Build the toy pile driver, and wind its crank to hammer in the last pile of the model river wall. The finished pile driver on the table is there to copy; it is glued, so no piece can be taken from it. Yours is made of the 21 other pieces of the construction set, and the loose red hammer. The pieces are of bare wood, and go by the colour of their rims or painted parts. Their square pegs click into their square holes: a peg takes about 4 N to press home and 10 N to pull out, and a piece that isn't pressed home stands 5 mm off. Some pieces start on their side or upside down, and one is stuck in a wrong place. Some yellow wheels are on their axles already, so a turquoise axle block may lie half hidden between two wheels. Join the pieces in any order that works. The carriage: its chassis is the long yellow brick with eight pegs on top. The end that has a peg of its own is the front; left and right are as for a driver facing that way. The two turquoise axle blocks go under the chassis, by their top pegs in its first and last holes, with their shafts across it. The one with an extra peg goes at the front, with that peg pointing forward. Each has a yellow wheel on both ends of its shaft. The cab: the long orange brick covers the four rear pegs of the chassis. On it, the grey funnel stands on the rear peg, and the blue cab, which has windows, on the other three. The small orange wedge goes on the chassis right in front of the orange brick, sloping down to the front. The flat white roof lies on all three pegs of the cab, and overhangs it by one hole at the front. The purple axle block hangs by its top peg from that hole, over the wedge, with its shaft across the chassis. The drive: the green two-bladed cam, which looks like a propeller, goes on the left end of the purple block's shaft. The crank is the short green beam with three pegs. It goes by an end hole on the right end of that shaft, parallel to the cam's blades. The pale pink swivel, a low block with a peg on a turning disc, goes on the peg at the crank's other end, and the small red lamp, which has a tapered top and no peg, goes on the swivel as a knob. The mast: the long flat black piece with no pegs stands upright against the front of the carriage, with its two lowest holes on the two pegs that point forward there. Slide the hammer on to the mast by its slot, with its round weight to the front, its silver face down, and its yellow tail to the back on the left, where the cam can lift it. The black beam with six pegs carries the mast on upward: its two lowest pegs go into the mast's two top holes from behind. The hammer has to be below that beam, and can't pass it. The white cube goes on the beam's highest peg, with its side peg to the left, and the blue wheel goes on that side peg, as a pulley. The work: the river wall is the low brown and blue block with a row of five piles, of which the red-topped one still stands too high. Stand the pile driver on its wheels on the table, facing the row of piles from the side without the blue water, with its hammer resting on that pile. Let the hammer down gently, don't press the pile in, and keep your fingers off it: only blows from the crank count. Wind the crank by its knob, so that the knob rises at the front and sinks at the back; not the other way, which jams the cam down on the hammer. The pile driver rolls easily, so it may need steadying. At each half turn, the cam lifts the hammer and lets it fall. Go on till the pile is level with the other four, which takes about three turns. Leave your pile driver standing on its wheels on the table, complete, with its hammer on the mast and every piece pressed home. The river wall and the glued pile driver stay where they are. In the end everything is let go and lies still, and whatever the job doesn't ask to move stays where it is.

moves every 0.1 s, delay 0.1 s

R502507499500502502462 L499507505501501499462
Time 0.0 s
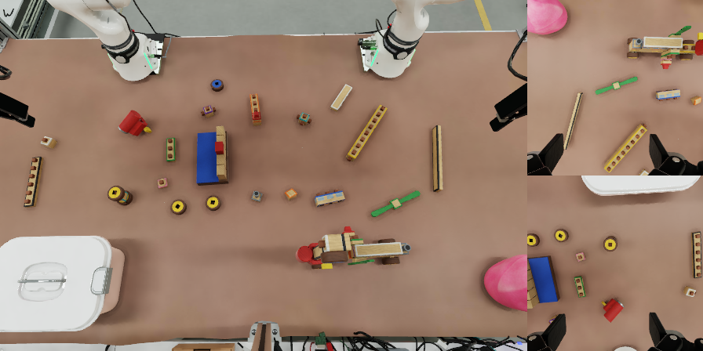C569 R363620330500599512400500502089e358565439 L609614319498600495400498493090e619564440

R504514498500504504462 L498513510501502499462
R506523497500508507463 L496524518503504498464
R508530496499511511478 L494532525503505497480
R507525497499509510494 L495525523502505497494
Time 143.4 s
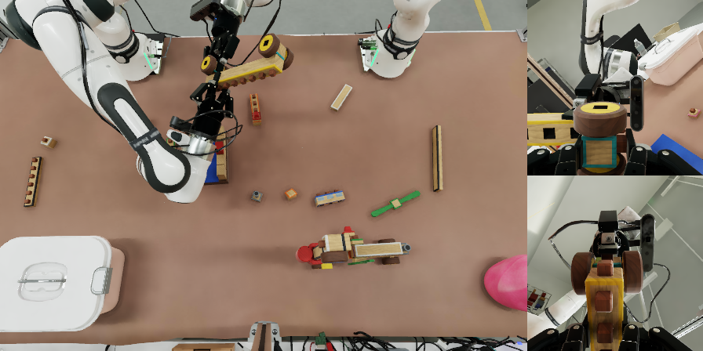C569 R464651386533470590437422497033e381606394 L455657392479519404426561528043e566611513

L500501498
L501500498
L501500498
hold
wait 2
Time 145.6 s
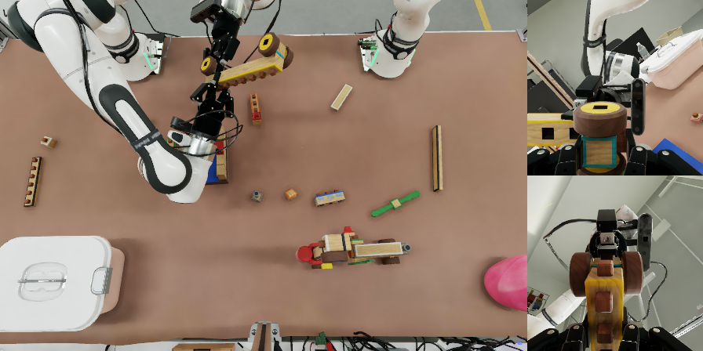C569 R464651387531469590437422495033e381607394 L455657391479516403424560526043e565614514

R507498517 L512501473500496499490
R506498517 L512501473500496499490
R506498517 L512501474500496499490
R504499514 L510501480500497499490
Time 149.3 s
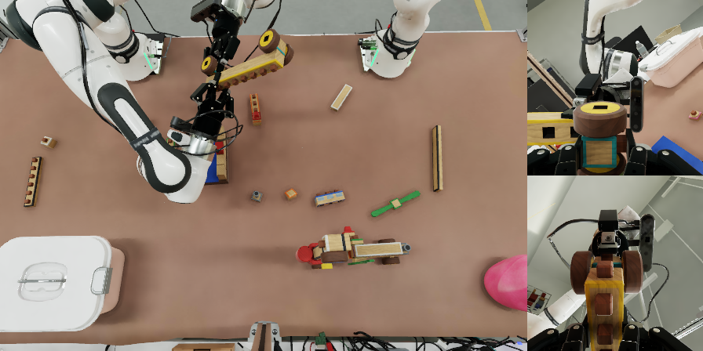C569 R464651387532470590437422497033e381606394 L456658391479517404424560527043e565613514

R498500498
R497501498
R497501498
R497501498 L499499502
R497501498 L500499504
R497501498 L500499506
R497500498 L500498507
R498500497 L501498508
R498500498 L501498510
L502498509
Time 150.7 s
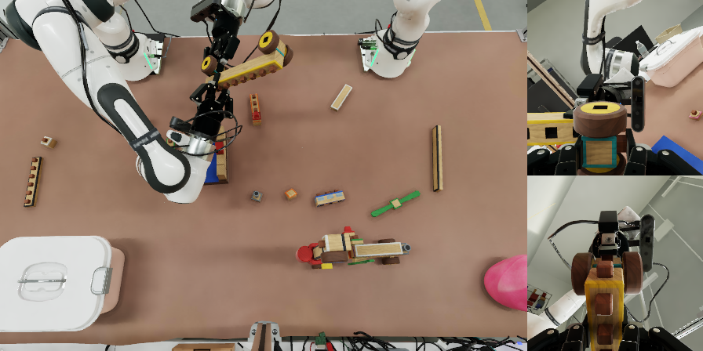C569 R463651386533470590437422497033e381606394 L456658392480517404425560527043e566613514

R501498501 L501499508
R501498501 L501499508
R501498501 L501499506
R502498500 L502500503
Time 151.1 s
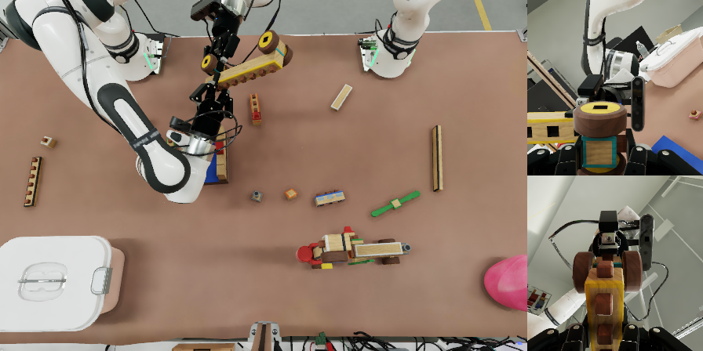C569 R463651386533470590437422497033e381606394 L456657393480517404425560526043e566613515

R502499500 L502501500
L502501498
L502501498
hold
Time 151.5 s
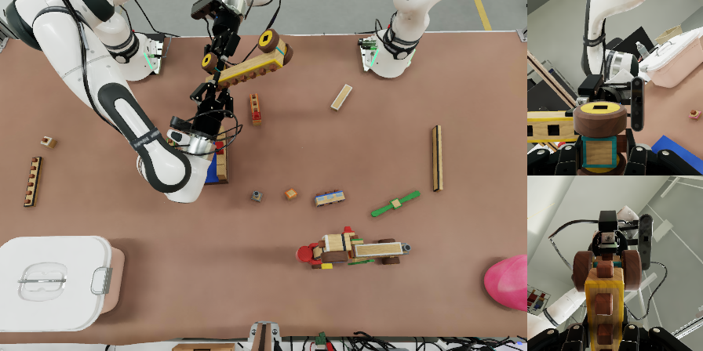C569 R463651387532470590437423497033e381606394 L456657394480517403425560526043e567613515

hold
hold
L498501501
L498501501
L498501501
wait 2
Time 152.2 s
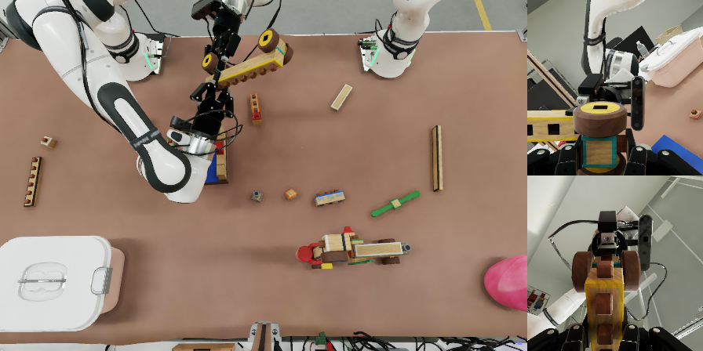C569 R464651387532470590437423497033e381606394 L456657394480517404425560526043e567613515

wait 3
L500501500499499500490
hold
L499501499498498500490
L499501499498497500490
L499501499498497500490
L498501499497497500490
L496500499498498500490
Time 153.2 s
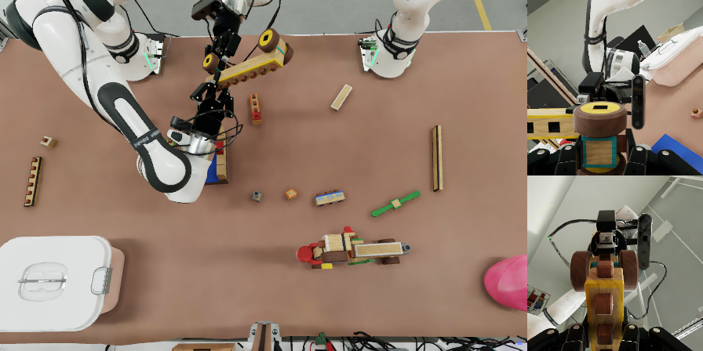C569 R464651387532470590437423497033e381606394 L457657394481516403425561525043e567613515

L496500498498498500490
L497500497498498500490
L498500497497498500490
L499500498497498500490
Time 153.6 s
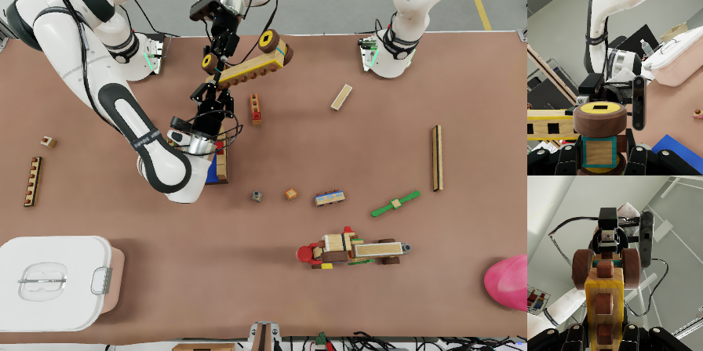C569 R464651387532470590437423497033e381606394 L456658394483515403424561523043e565614514

hold
L499500500
L500500499
hold
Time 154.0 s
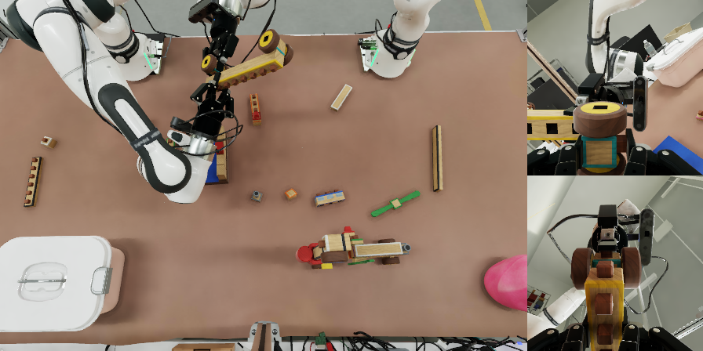C569 R464651386532470590437423497033e381606394 L455658394484513402424561521043e565616514

L501498498
L500498498
L500497498
L500497498
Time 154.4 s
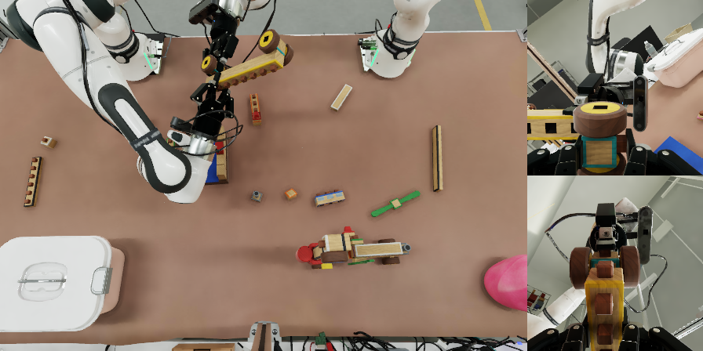C569 R464651386532470590437422497033e381606394 L455658393484513402424562520043e564617515

L501498499
hold
L501499500
hold
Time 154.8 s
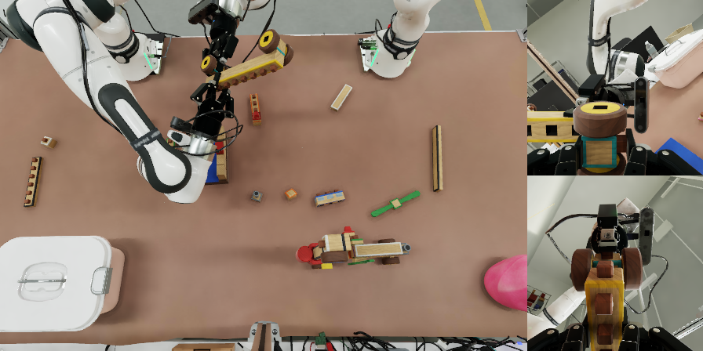C569 R464651386532470590437422497033e381606394 L455658393485512402424561520043e564617514

L500500500
L500501500
L500501499
hold
L500501498
L500501497
L500502496
L499502496
L499502496
L498502496
L498502497
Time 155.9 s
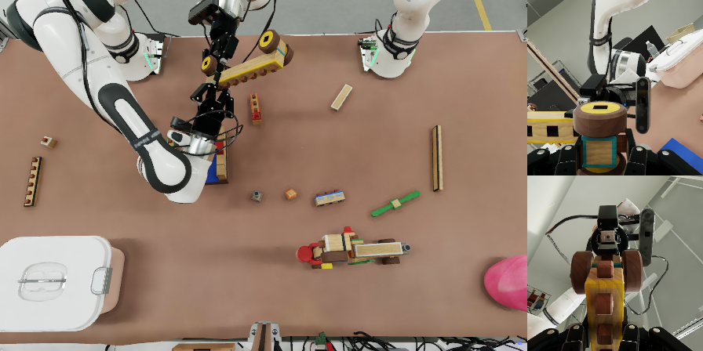C569 R464651386532470590437422497033e381606394 L456658392485512402424561520043e564617514

L498502497
L498502497
L498502497
L498502497
L498502497
L499501498
R501499502 L499501498
R501499502
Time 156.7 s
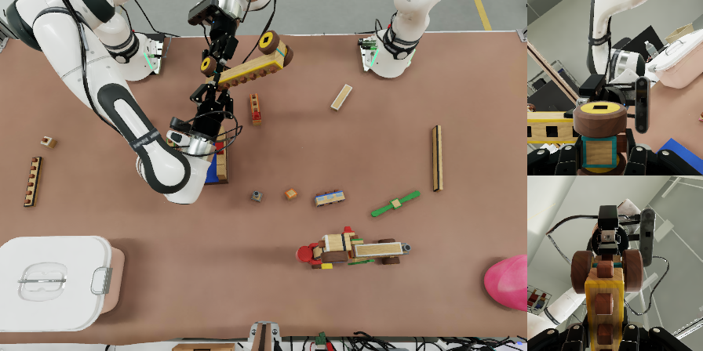C569 R464651386532471590437422497033e381606394 L455658391484513402424561520043e563617514

R501499502
R501499502
L501499502
L500499503
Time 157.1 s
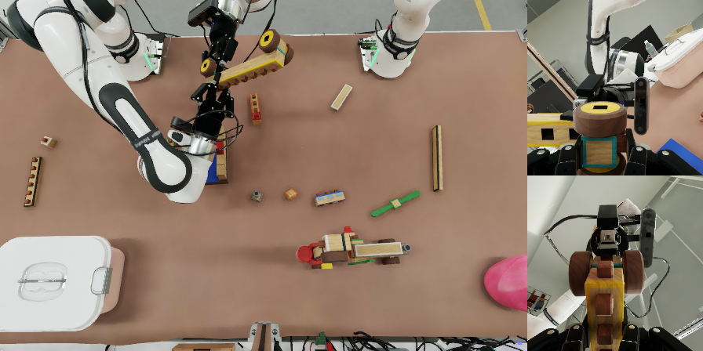C569 R464651387532470590437422497033e381606394 L455658390484513402424561520043e563617513

L501499503
R500499503 L502499496500499500490
R501498505501499500490 L504499490500497500490
R502498508 L506499485499497500490
R503497511 L508499480499496500490
R504497513501498500490 L510499475499495499490
R505497516 L512499470499495499490
R504498516501497500490 L512499471499495499490
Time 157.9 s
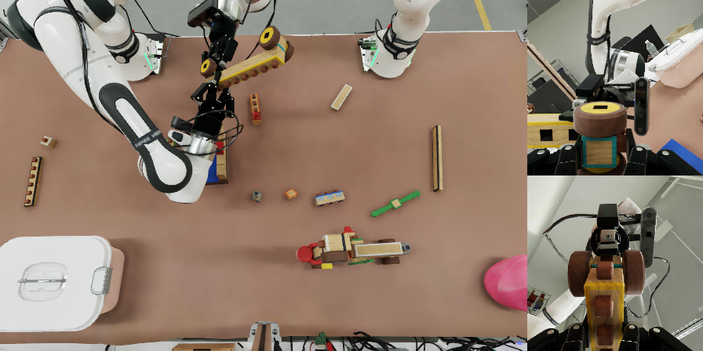C569 R464651387532470590437423497033e381606394 L455658390485513402423561520043e563617513

R504498517501497500490 L512500472499496499490
R503499514 L509500479499496499490
R502499511501498501490 L507500484500497499490
R501500509 L506500488
R500500507 L505500491500498499490
R500500506 L503500494
R499501504501499501490 L502501497500499500490
R498501503 L501501499
R498501501 L500501502
R497501500 L499501504500500500490
R498501500 L499501504
R498502500 L500501504
R498502500 L500501503
R498502500 L500501503
R498502500 L500501503
R498501500 L500501503
R498501500 L500501503
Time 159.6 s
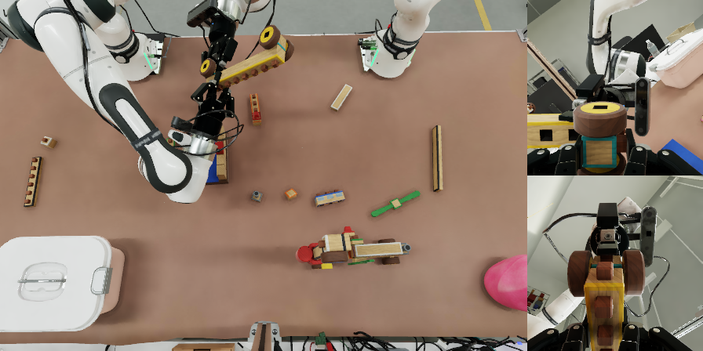C569 R464651387532469590437423496033e381607394 L455658390485513402423561520043e562617513

R498501500 L500500503
R498500499 L500500503
L500500502
L500500502
R498500499 L500500502
R498500499 L500500502
R498500499
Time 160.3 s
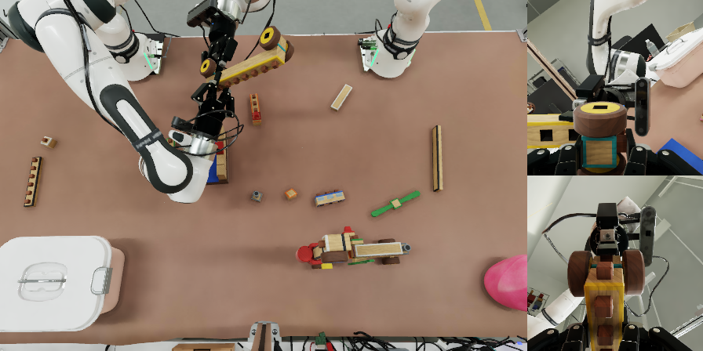C569 R464651387531469590437422495033e381607394 L455658390485513402423561520043e563617513

R498500499
R498500499
R498500499 L500500501499499499490
R498500499 L500500500498497499490
R500499502 L504500492498496500490
R503498507 L507500482498496501490
R505498512499499499490 L508499474499496501490
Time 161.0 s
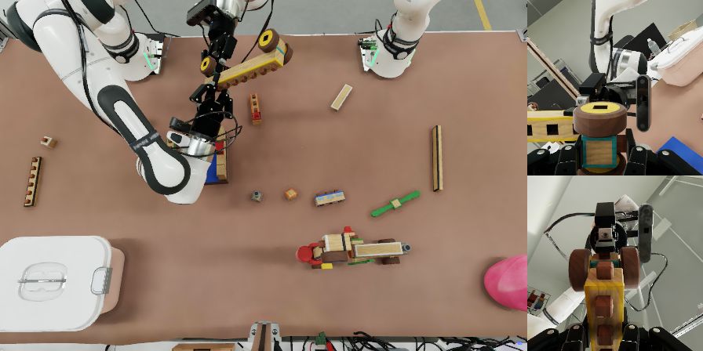C569 R463651386532469590438422495033e381607394 L455658392487512402424562518043e563618513

R506498515499498499490 L509499469499496501490
R507497518 L510498465499496501490
R508497522500497499490 L513498459499495501490
R508497522500497499490 L513498460499495501490
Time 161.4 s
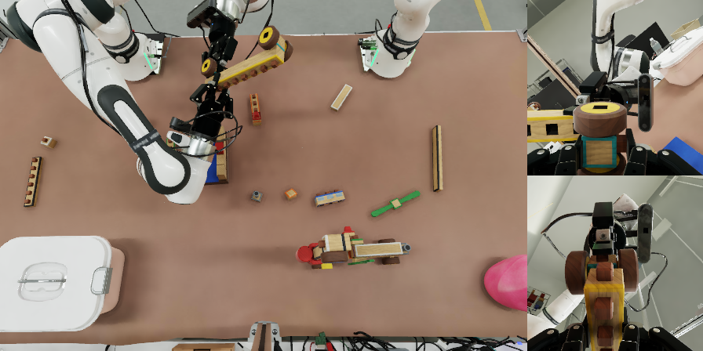C569 R464651386532470590437422496033e381607394 L456659390488512401424563516043e562619513

R507498521500497499490 L513498461499495501490
R504499516 L509497472499497501490
R501501512500499500490 L506497482
R500502508 L504496489500499501490
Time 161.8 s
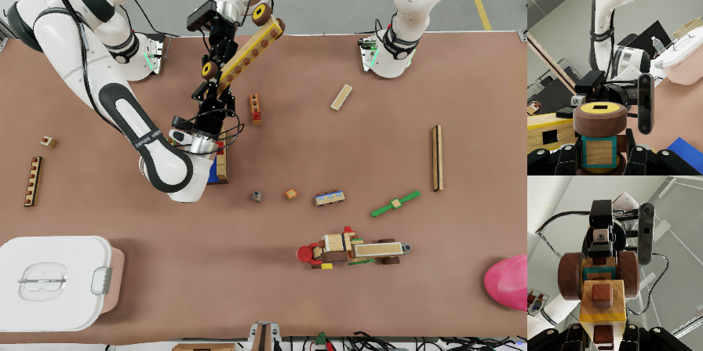C569 R465650387531469590437423495033e381607394 L456659388489511401424563516043e561619512

R499503506 L502496493
R499503505 L501496496
R498503503 L500496499500500501490
R498502502500501500490 L499497501
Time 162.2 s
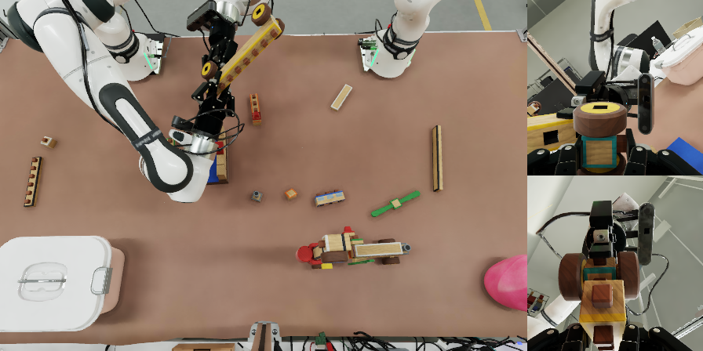C569 R464650387531470590437422495033e381607394 L456659389489511401424563516043e561619512

R498502500 L499497503500501501490
R498502499 L499497503
R499502499 L499497502
R500502501 L501497498
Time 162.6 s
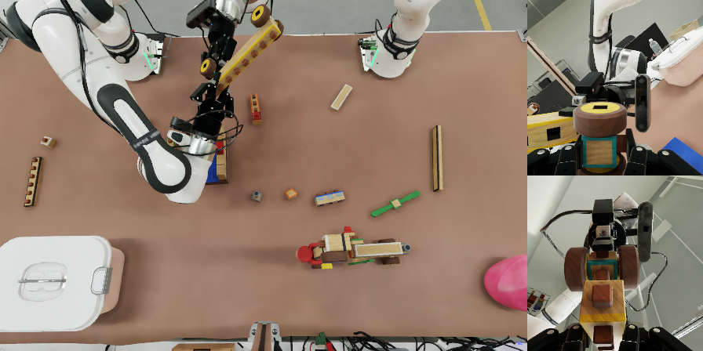C569 R464650386532470590437422496033e381607394 L455659391488511401424563517043e562619513

R501502502 L502497495
R501502503 L502498493
R501502503 L502498492
R501502503 L502498492
R501502503 L502498492
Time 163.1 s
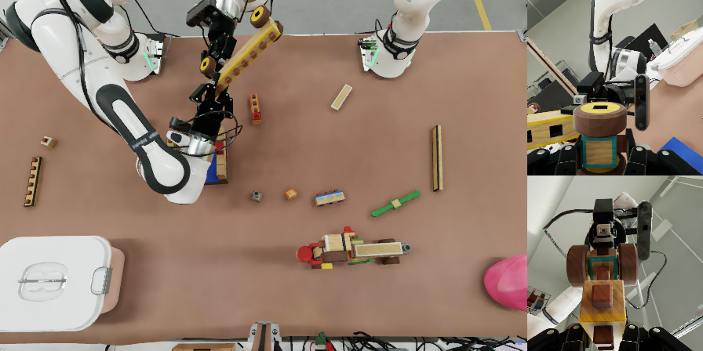C569 R463650386532470590437422496033e380607394 L455659392488511401424563517043e562619514

R501502503 L501498493
R502501503 L500498495
R502501502 L499498498
R502500501 L498499501
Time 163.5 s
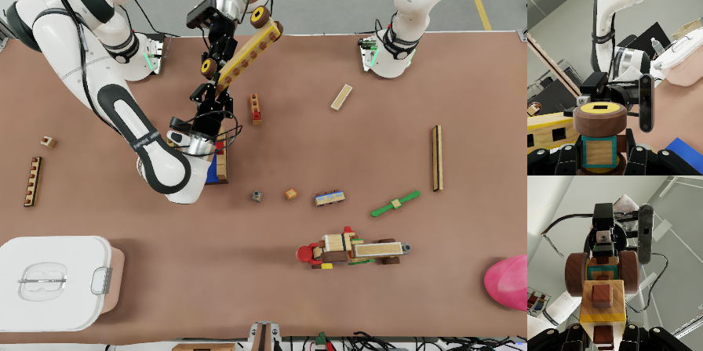C569 R463651386532470590438422496033e381607394 L456658390489511401424563516043e562619513

L498500502
L498500502
hold
hold
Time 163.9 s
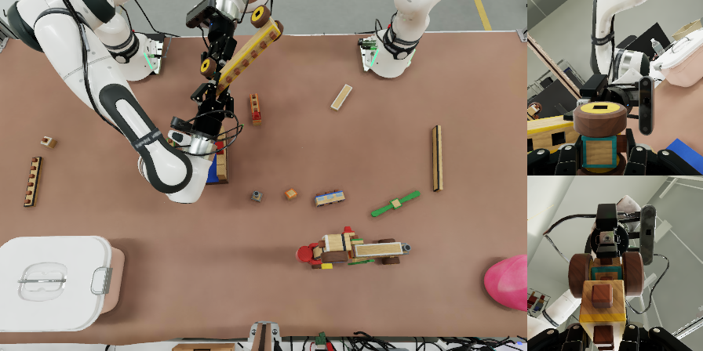C569 R464651387531470590437422496033e381607394 L455658390488511401424562516043e562619513

hold
R501498499
R501498499
R501498499
hold
R502498502 L503500494500500501490
R502498505 L505500489499499502490
R503498508500499500490 L508500483
R504497510 L509501479499497501490
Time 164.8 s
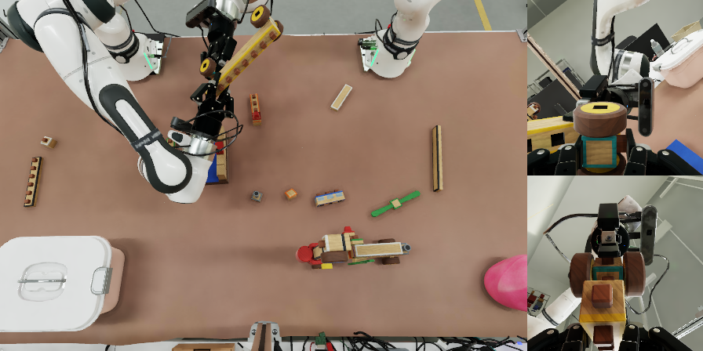C569 R464651387531470590437422496033e381607394 L455658389488511401423561516043e562619513

R505496512500498500490 L509501478499497500490
R504497515 L512500474498496500490
R505497518500497500490 L514500469498495500490
R505497521500496500490 L516499465498495500490
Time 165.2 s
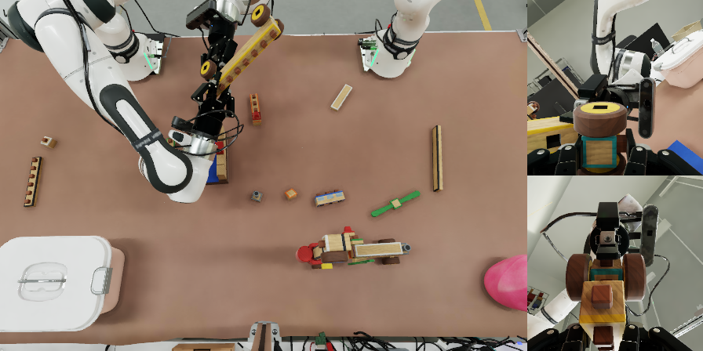C569 R464651387532469589436423496033e381607394 L455658388488512401423561517043e561619512

R504498521500496501490 L516499466498495500490
R503499521500496501490 L516499467497495500490
R501501516499496501490 L514498478497495500490
R499503513499497502490 L512498486497496500490
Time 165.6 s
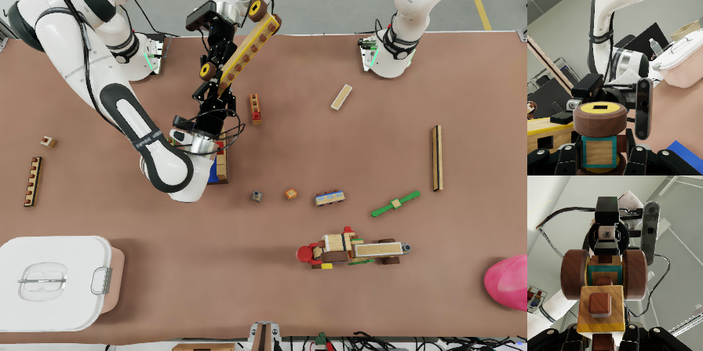C569 R465650387532468589436424496033e382607394 L455659387488512402422561518043e561619512

R496504508499498502490 L509497494497497500490
R495505506499498502490 L507497498497498500490
R494505504499498502490 L505497502498498500490
R494505502499499502490 L504497504
R493505501498499502490 L503497507498499500490
R493505499498499502490 L502497509
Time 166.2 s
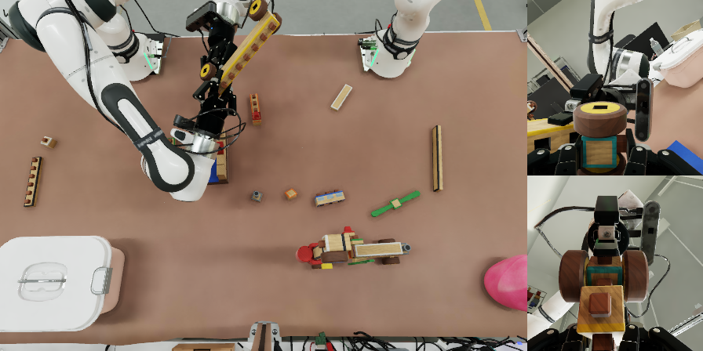C569 R465650387532468589436424495033e382607394 L455659387488513402422561518043e561619512

R493505498498499502490 L501497510
R494504497 L501498510498499499490
R494503498 L502498507
R495503499 L502498504
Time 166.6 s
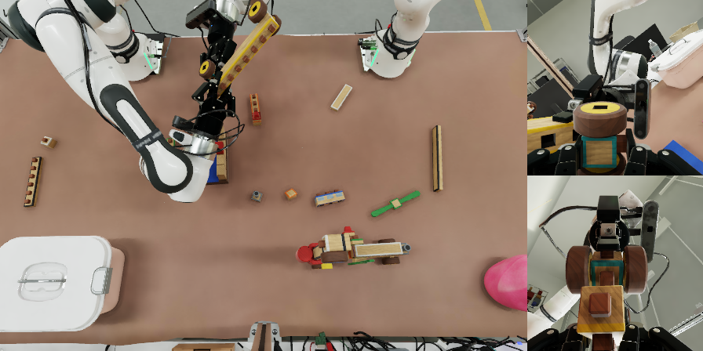C569 R465650387532468589436423496033e382607394 L454659389487512402422561518043e561619513

R495503500 L503499502
R495503500 L503499501
R495503500 L503499501
R495503500 L503499501
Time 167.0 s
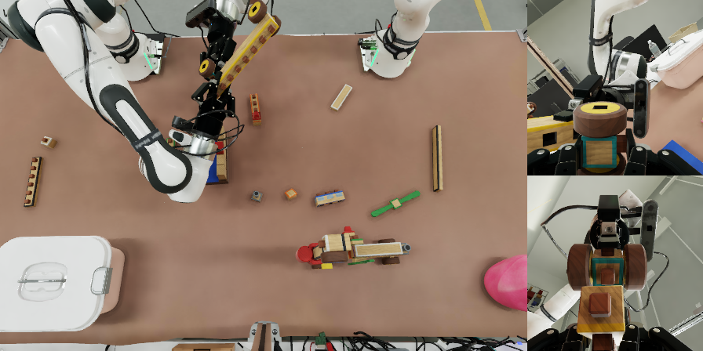C569 R465650386533468589436423496033e381607394 L454658390487512402422561518043e562619513

R496502500 L502499501
R498501500
hold
hold
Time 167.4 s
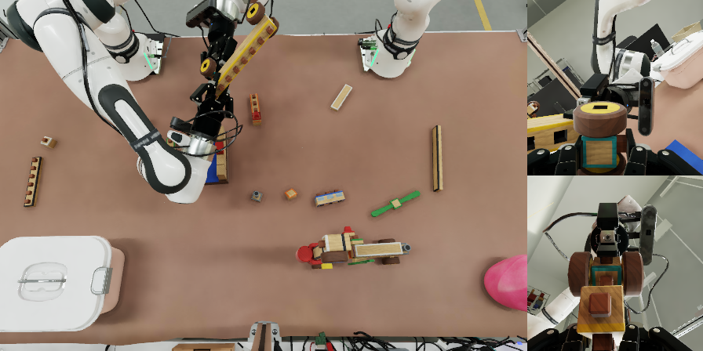C569 R463651386532470590437422496033e381607394 L455658390488511401422561516043e562619513

hold
hold
hold
hold
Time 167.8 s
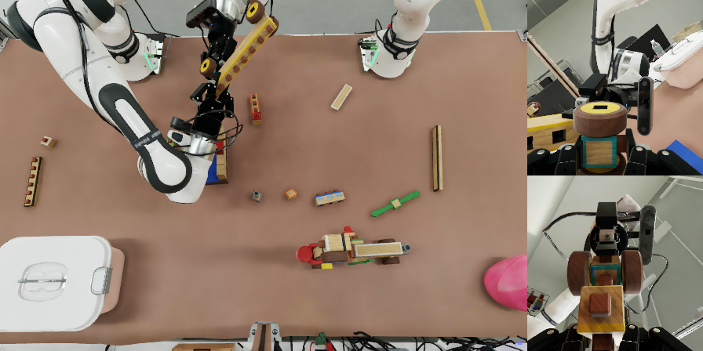C569 R464651387531470590437423496033e381607394 L455658390488511401423561516043e562620513

hold
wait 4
R502500503 L503500493
R503500506 L505500487500499499490
R504500509 L508499482500498499490
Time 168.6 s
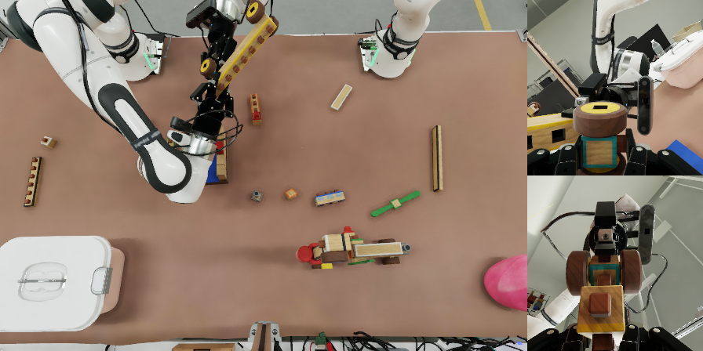C569 R464650387531470590437423496033e381607394 L455658390488511401423562516043e562620513

R504500511501499500490 L509499478500497500490
R505500513 L509499478
R505500516501498500490 L512498473500496500490
R506499519 L514498467499495500490
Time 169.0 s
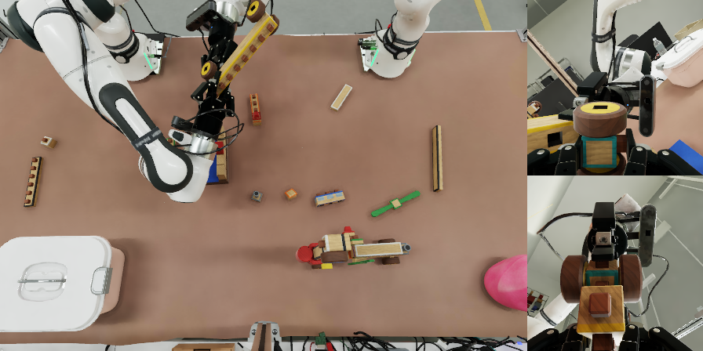C569 R464650387531470590437423496033e381607394 L456658388489511401423562515043e561620512

R506499522501497500490 L517498461499494499490
R505500521501497500490 L518497462499494499490
R503500521501497500490 L518496463499494499490
R498503511501499501490 L515495474499496500490
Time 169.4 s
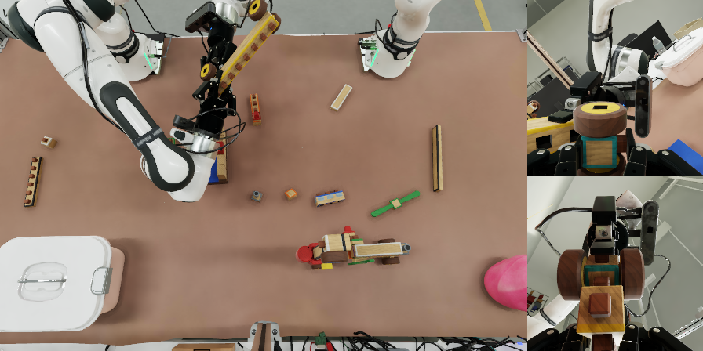C569 R466650387531470590436423496033e381607394 L455659387490512401423562516043e560620512

R495504504501500501490 L512495483499497500490
R492505498501501501490 L510495489499498500490
R492505498 L510495490
R493505499 L507495496499499500490
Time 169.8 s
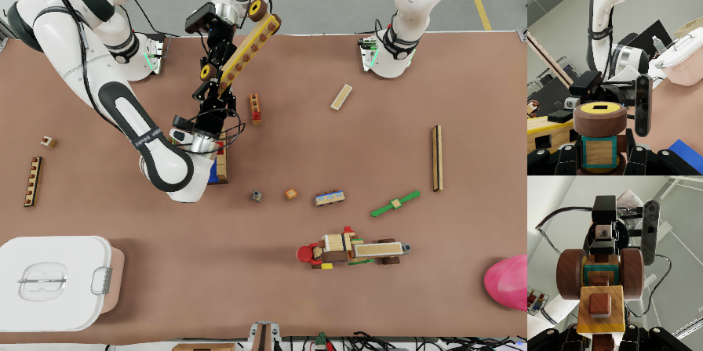C569 R465650387531470590436423497033e381607394 L455659386490512401423562515043e560620511

R495504501 L505496500
R496504503 L503496504499501500490
R497503504 L502496507
R498502504 L501496509
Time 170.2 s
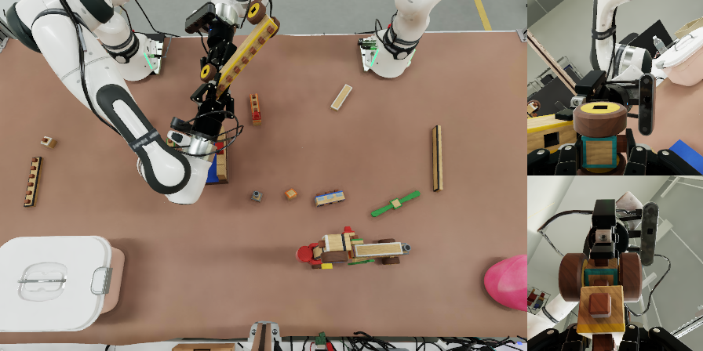C569 R464650386532470590437423496033e380607394 L455659387490512401423562515043e560620511

R499501503 L501497510
R501500502 L501497511499502500490
R501499501 L501498509
R501499501 L502498506
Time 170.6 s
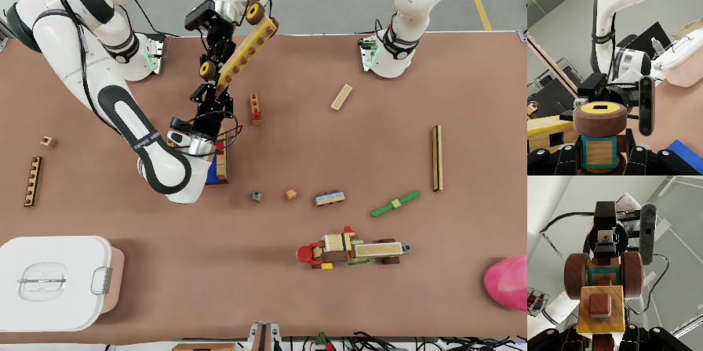C569 R463651386532469590438422495033e381607394 L454659389489512401423562516043e561620512

R501498500 L503498503
R501498500 L504498501
R501497499 L504498501
R501498499 L504498501
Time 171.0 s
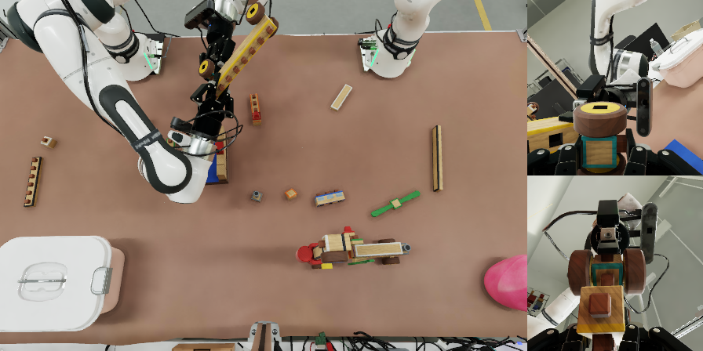C569 R463651387532470590437422496033e381607394 L454659390488511401423562516043e561620513

R501498500 L503498501
L502499501
hold
hold
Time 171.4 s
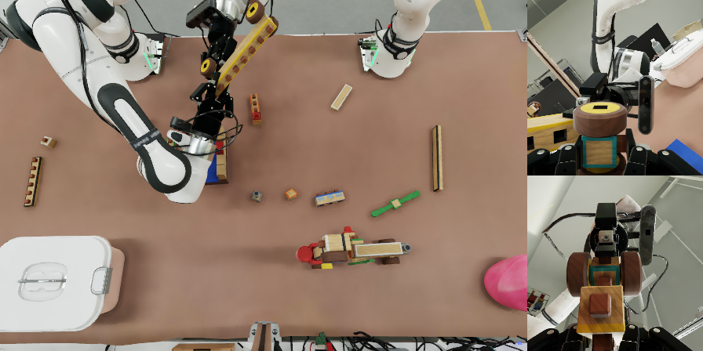C569 R463651387532470590437422496033e381606394 L455658390488511401423562516043e562620514

L498501499
L498501499
L499500499
hold
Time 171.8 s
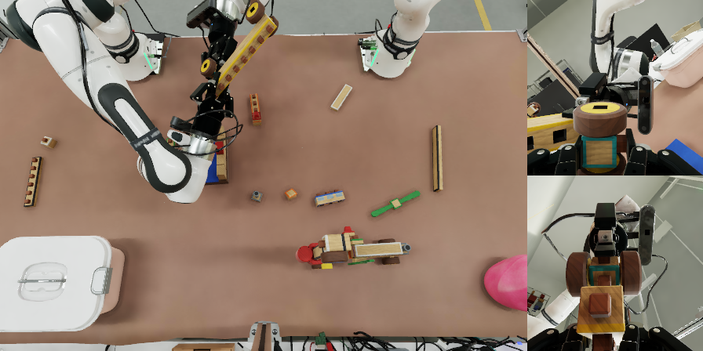C569 R463651387531470590437422496033e381606394 L455658390488511401423562516043e562620514

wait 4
L500500507
L501499515
L503497529
L505496541
R507496500502502501490 L512492544503498501490
R514492501503503502490 L518490543507497501490
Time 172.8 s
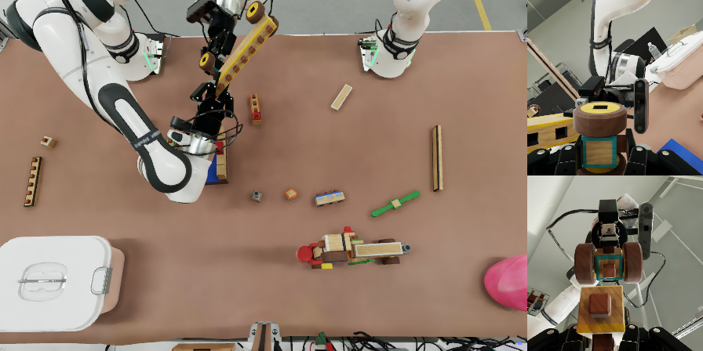C569 R464651387532469590437423496033e381606394 L454657399486509401424562517043e566620517

R525485504507504504490 L528485535511497501490
R535479508510505506490 L535482528515497500490
R541475510513506507490 L540483520517496499490
R543473512515506508490 L541487515518496498490
